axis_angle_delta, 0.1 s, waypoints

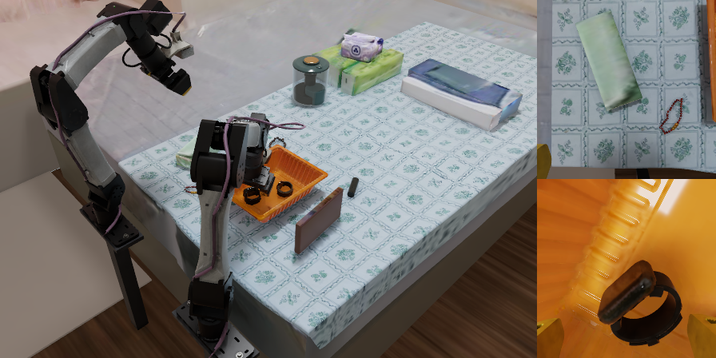R 336 38 51, 15 27 -95, 50 -85 -16, 70. L 279 272 300, 46 0 -89, 1 -100 1, 94. Camera -325 -769 943, 52 57 -64, 74 -67 0

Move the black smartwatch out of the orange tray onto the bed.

right position: 0.6 0.1 -0.8; rotation: 0.83 -0.50 0.25 1.3; gripper: 7.0
